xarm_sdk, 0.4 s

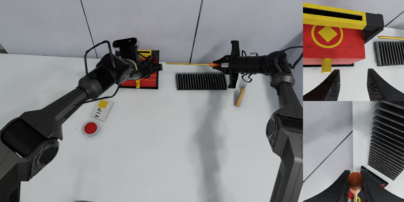R 593 -252 100, 45 64 -62, -81 0 -59, 14. L 507 13 167, 58 -26 -77, -4 -95 30, 32. Camera 11 -37 827, 50 2 -87, 5 -100 0
right.set_servo_cartesian([593.1, -252.2, 100.3, -136.7, 30.9, -63.9])
right.set_gripper_position(118)
left.set_servo_cartesian([507.4, 13.2, 166.8, 159.0, -34.2, 9.7])
left.set_gripper_position(269)

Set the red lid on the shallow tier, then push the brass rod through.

right.set_servo_cartesian([591.6, -240.4, 98.0, -137.8, 31.2, -64.4])
right.set_gripper_position(0)
left.set_servo_cartesian([513.1, 7.5, 179.9, 151.4, -35.2, 13.9])
left.set_gripper_position(274)
